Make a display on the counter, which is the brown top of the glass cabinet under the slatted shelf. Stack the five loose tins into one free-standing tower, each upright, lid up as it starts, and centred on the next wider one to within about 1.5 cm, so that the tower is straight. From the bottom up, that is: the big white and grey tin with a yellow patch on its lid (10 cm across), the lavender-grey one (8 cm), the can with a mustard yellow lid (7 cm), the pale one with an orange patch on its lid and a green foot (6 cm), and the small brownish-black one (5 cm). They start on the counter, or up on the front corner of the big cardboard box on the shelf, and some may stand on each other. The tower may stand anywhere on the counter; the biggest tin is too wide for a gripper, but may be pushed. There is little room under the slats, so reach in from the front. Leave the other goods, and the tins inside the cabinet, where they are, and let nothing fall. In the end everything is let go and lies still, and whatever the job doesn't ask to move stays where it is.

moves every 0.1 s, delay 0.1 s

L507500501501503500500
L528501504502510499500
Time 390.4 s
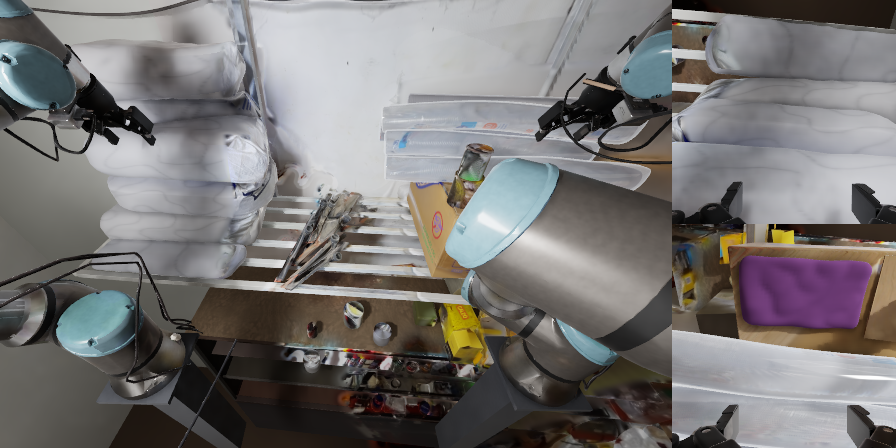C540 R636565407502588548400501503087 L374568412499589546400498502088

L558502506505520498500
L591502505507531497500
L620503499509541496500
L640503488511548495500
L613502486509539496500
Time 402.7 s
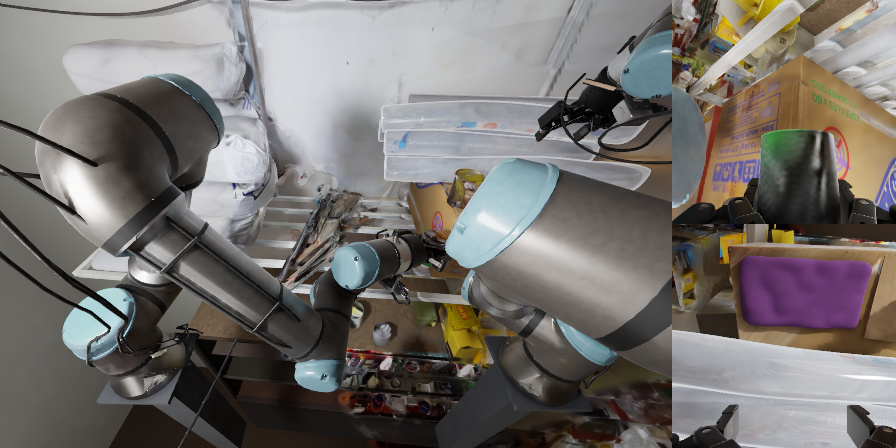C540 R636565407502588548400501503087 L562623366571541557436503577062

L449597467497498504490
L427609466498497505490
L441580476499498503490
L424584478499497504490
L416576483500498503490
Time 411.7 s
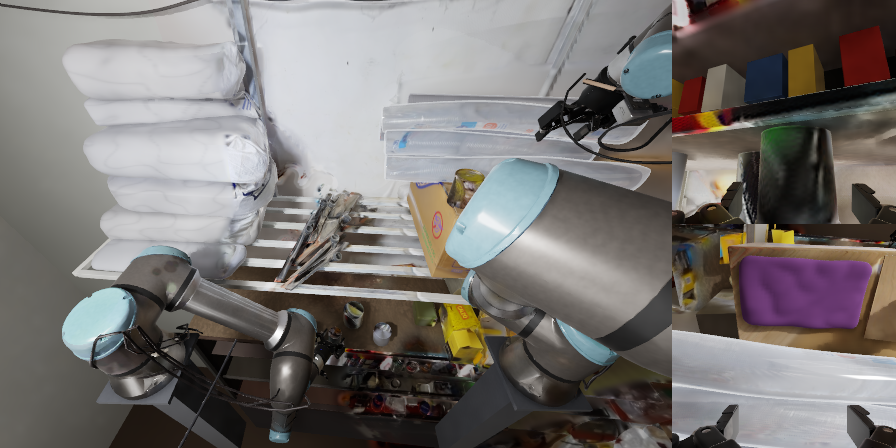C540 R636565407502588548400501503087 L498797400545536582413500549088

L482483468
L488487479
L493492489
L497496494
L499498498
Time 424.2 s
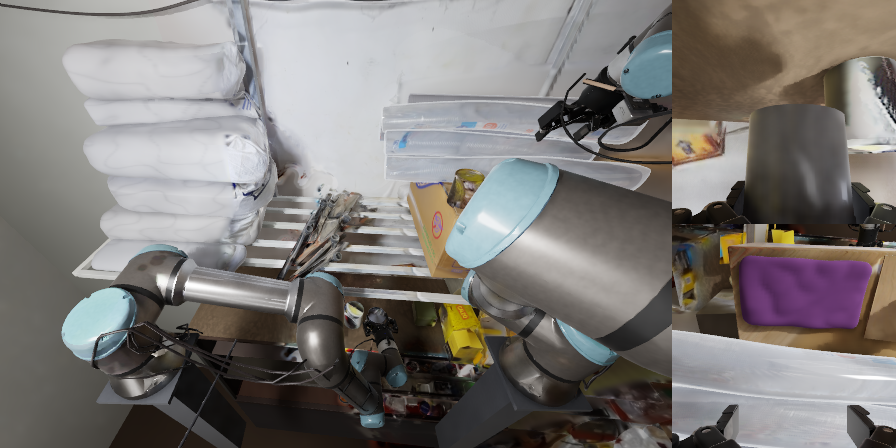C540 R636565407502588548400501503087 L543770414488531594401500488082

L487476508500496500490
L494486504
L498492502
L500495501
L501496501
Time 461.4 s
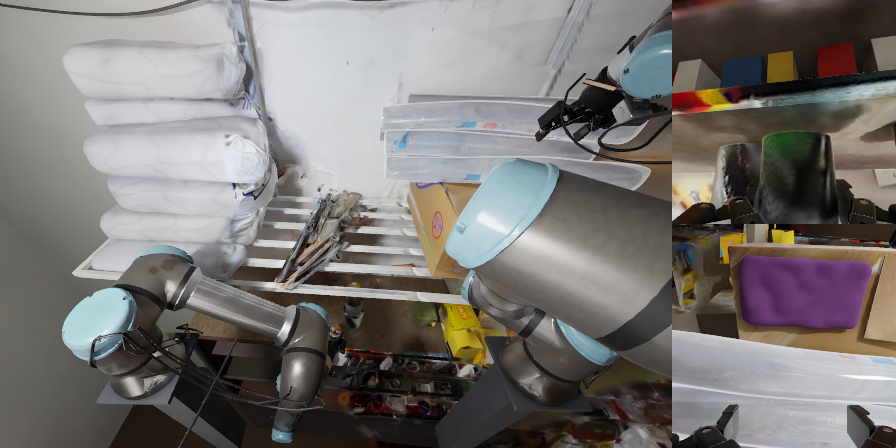C540 R636565407502588548400501503087 L499794403527541587404500529062

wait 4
L505494500
L516475501
L532447503500499500490
L545414506500498500490
L552384509500497500490
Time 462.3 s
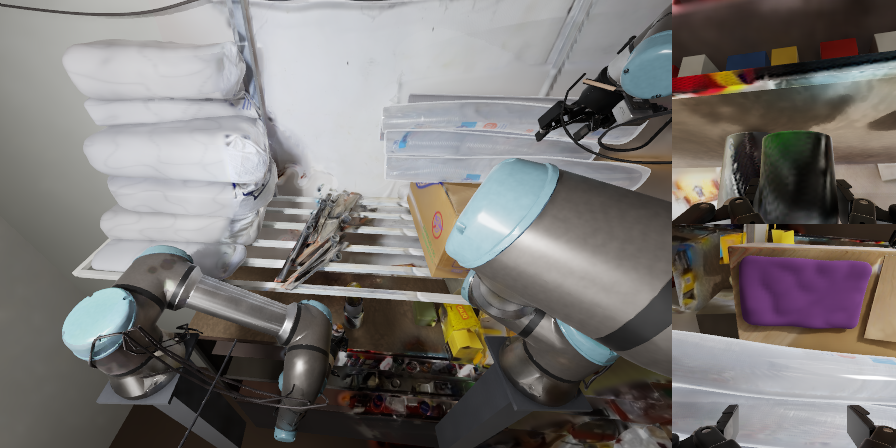C540 R636565407502588548400501503087 L504787403527541587404500529062

L541401508
L537385510500497500490
L528377512500497500490
L519401510
L513396511
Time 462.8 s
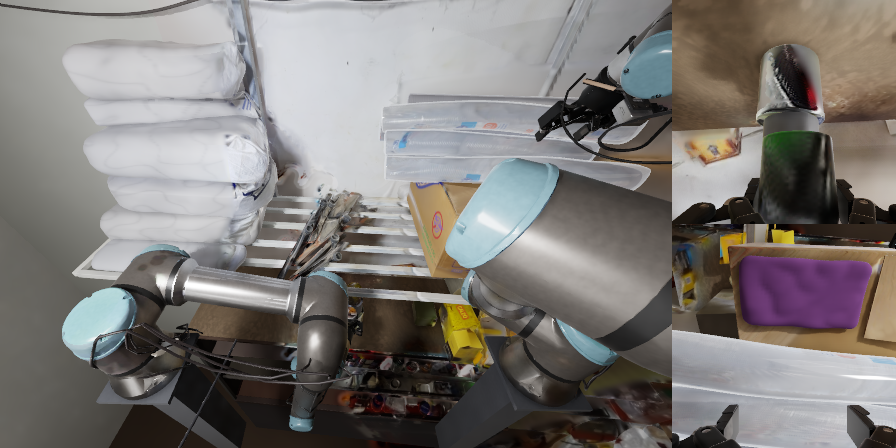C540 R636565407502588548400501503087 L517753406524541588403500526062

L506405510500498500490
L502420509
L500442506
L498464504
L498481502
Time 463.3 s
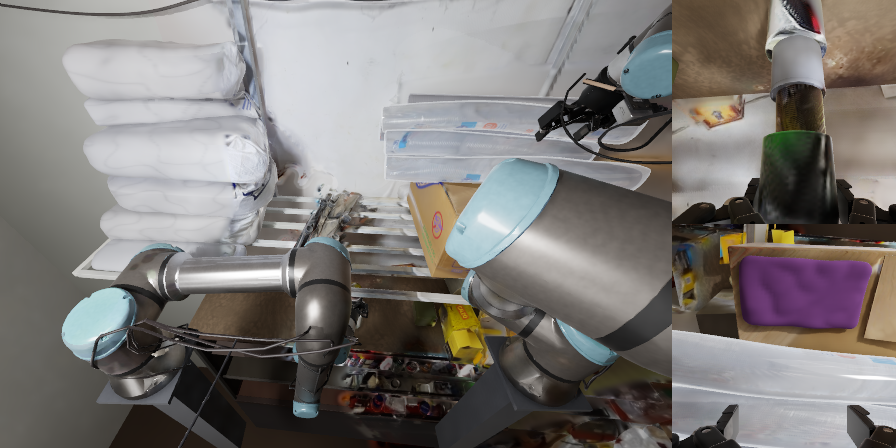C540 R636565407502588548400501503087 L518729409523541588403500525062

L499491501
L499496501
hold
hold
hold
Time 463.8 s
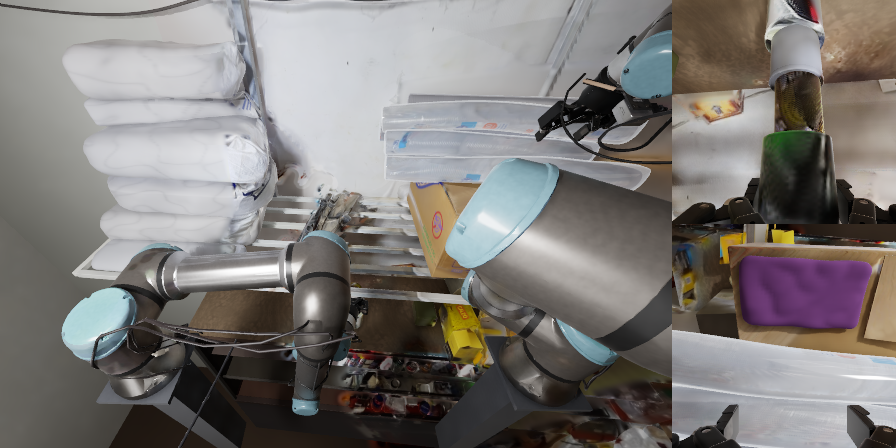C540 R636565407502588548400501503087 L518727409522541589403500525062

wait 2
L504504520500495500490
L509508560500487500490
L510508581500482500490
L508507573500484500490
L504505554500489500490
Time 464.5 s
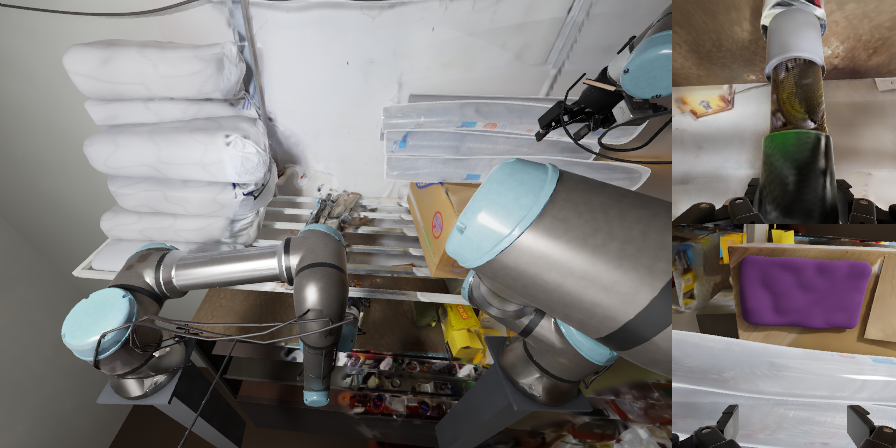C540 R636565407502588548400501503087 L520728424512541590401500513062

L501503531500493500490
L500502516500497500490
L499502507
L499502503
L499502501
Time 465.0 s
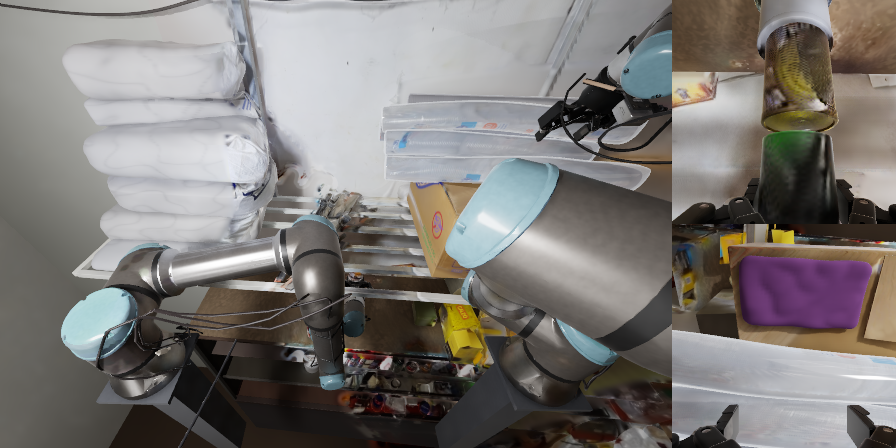C540 R636565407502588548400501503087 L521728430509541591400500509062

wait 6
L500501499
L500502499
L500503500
L500504500
L500504501
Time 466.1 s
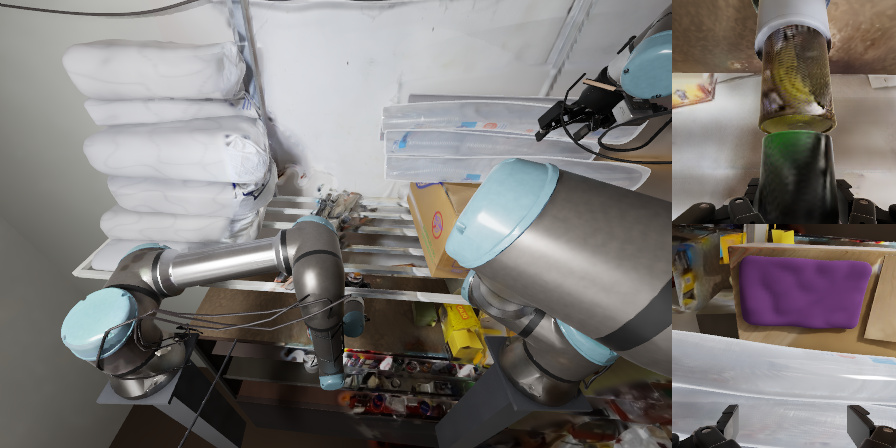C540 R636565407502588548400501503087 L520730430509541591400500509062

L500504501
L500504501
L500504501
L500504501
L500504501
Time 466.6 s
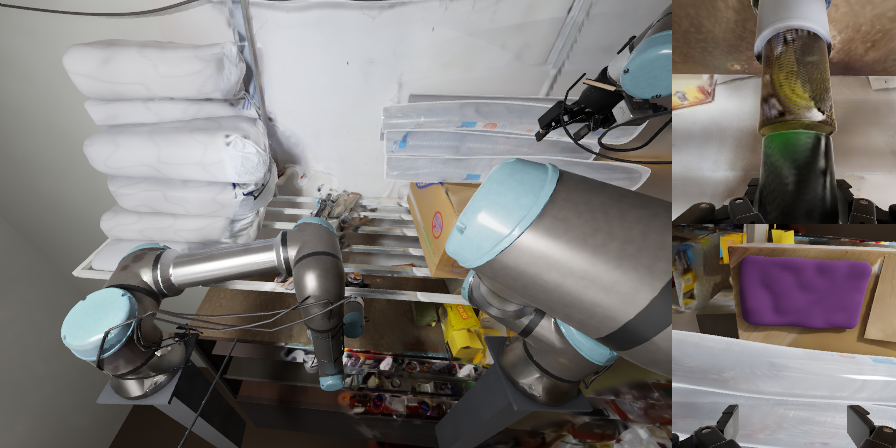C540 R636565407502588548400501503087 L520731430509541591400500509062

L499504501
L499504501
L499503501500500500527
L500502501500500500527
L500501501500500500527
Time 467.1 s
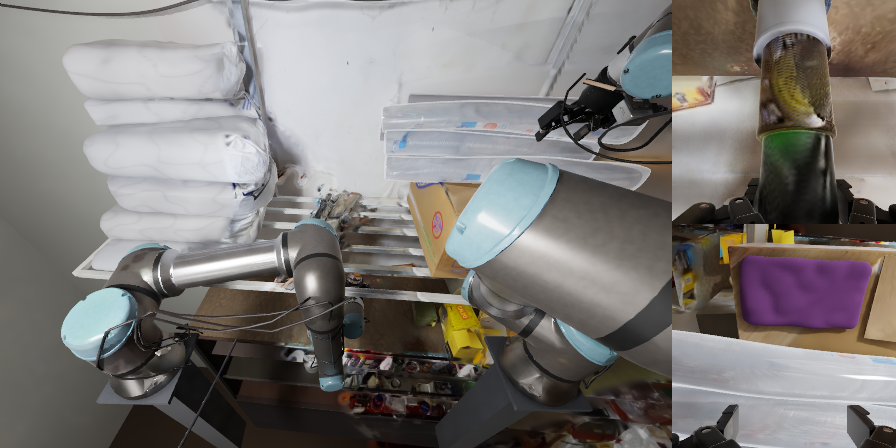C540 R636565407502588548400501503087 L520732429509541591400500510062

L500500501500500500527
L500500501500499500527
L500500501500499500512
hold
hold
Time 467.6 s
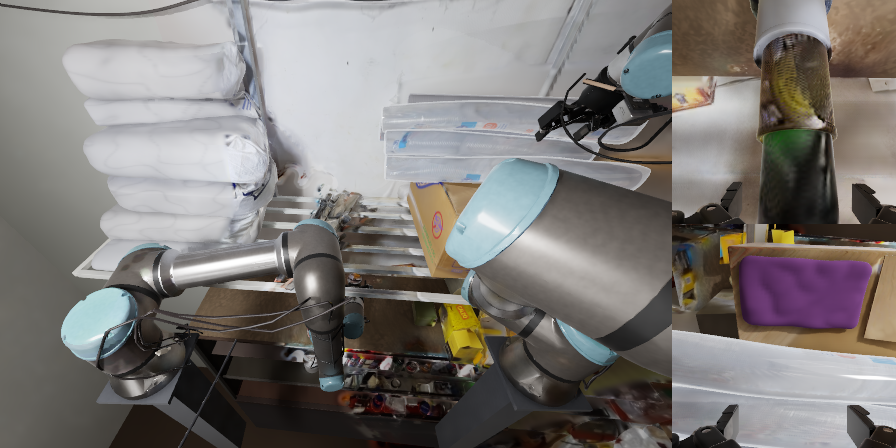C540 R636565407502588548400501503087 L520732430508541591400500509088

hold
hold
hold
hold
hold
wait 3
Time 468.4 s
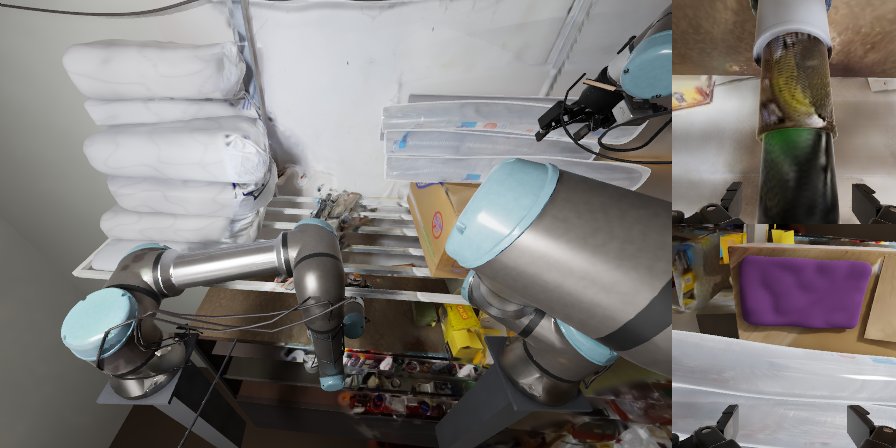C540 R636565407502588548400501503087 L520732430508541591400500509088

hold
L499495487
L495485463
L493479452
L493481457
L494486469
L496492482
L498496491
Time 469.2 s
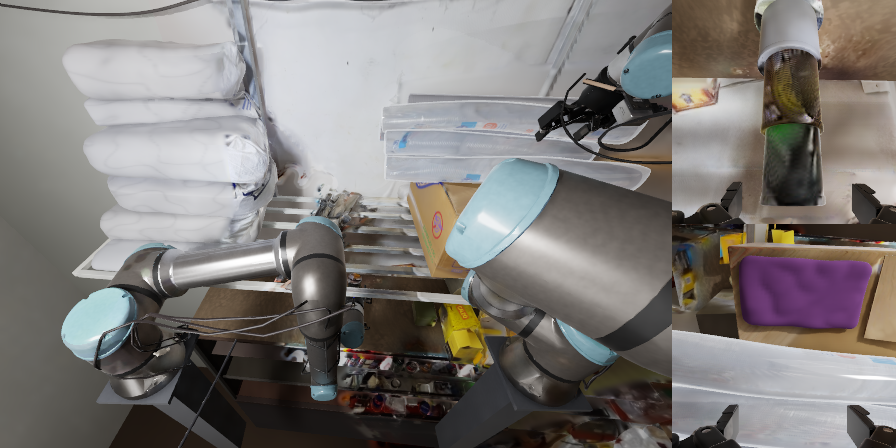C540 R636565407502588548400501503087 L518727419508541591400500509088

L499498496
L500499498
hold
hold
hold
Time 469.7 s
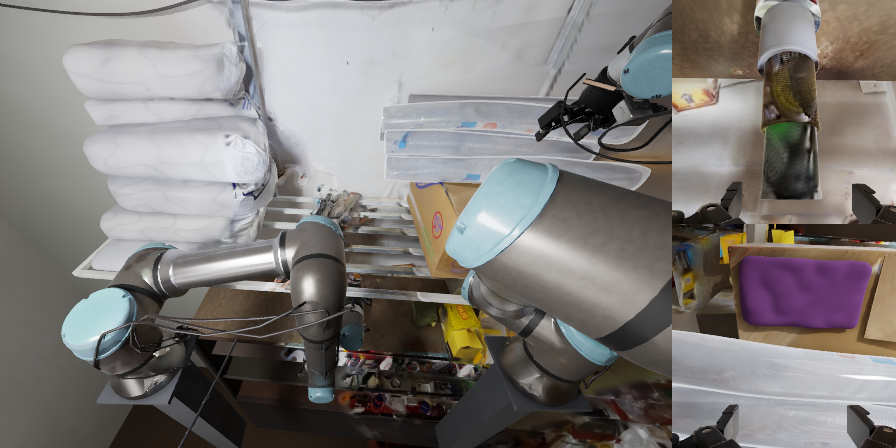C540 R636565407502588548400501503087 L518726418508541591400500509088

hold
L497509498
L486531490501501500500
L469562479
L447594468501502500500
L425616462502502500500
L435596469
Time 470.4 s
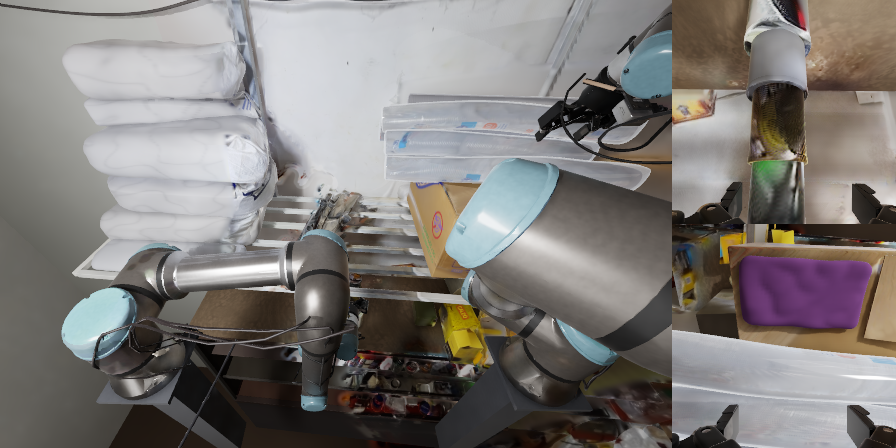C540 R636565407502588548400501503087 L508745411509540591401500510088

L421598471502502500500
L414591476502502500500
L430570483
L429563486502502500500
L442547491
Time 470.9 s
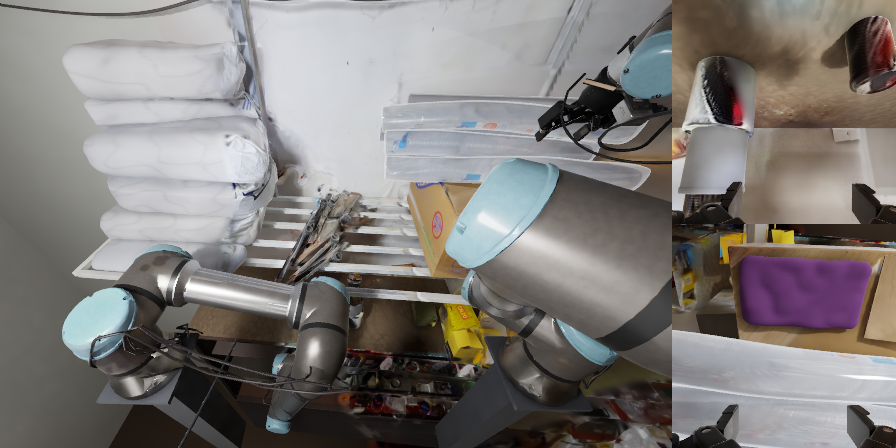C540 R636565407502588548400501503087 L488769404511538592401500512088

L458532494
L472520497
L484511499
L491506500
L495503500
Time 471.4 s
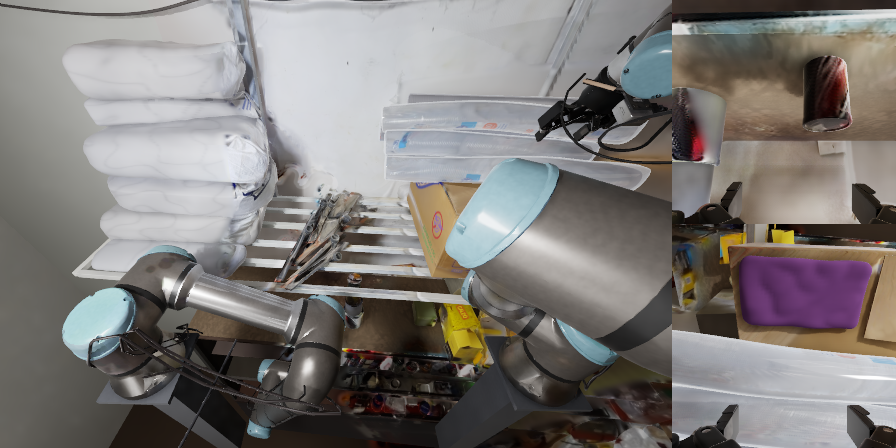C540 R636565407502588548400501503087 L478776403512537592401500513088

L497502500
L498501500
hold
hold
hold
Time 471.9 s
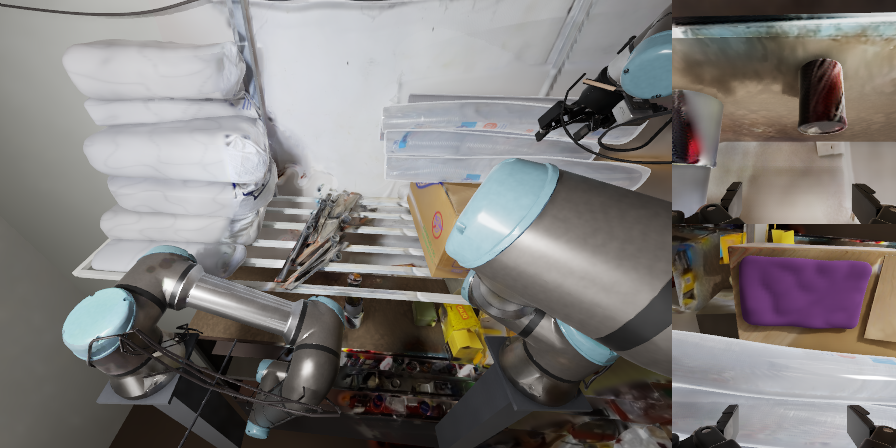C540 R636565407502588548400501503087 L477777403512537592401500513088

hold
L496513497503502500500
L484541490510505499500
L471566485516509497500
L466570485518511497500
L472555488515509497500
L480536493510507498500
L489519496506504499500
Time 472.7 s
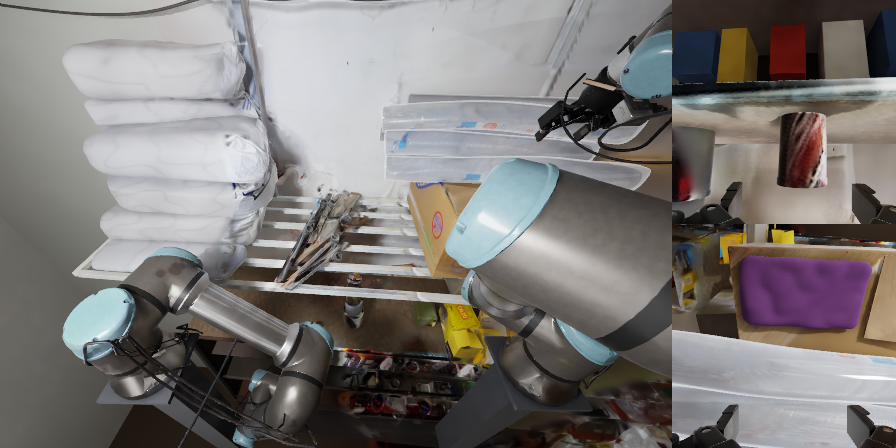C540 R636565407502588548400501503087 L470794399520523595402500521088

L494509498503502499500
L497504499
L499502500
hold
hold
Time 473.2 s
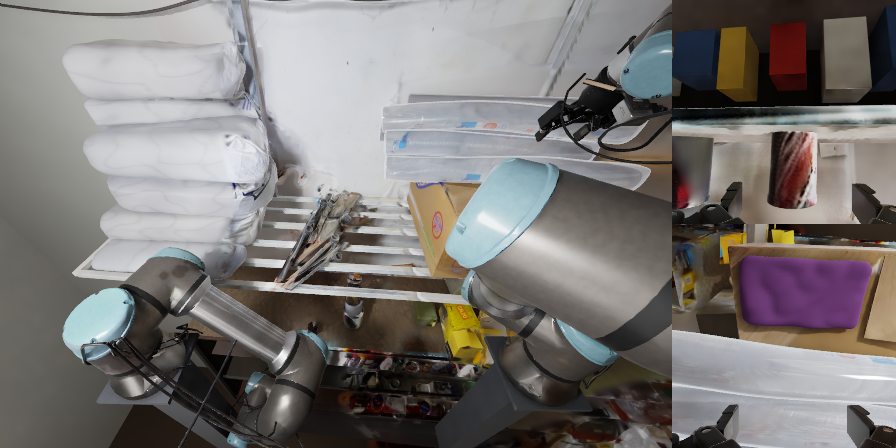C540 R636565407502588548400501503087 L468796399522520595403500523088

hold
hold
hold
L501502505
L503504511
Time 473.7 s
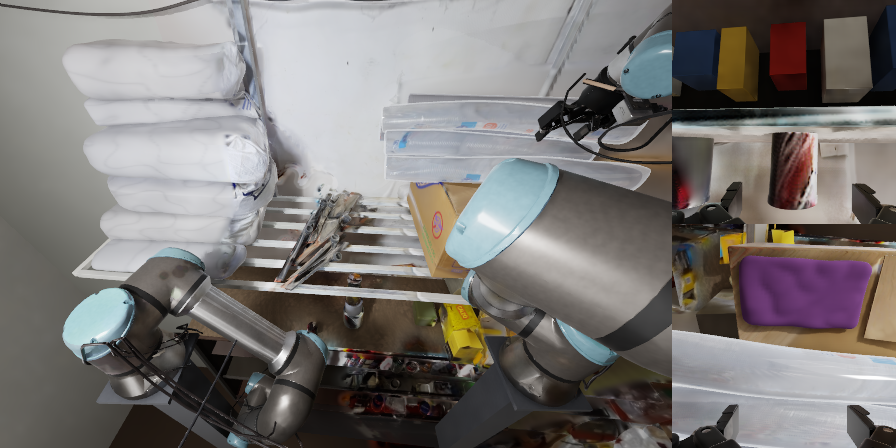C540 R636565407502588548400501503087 L469796399522520595403500523088

L504507515
L503508518
L503508518
L503505518
L502503517
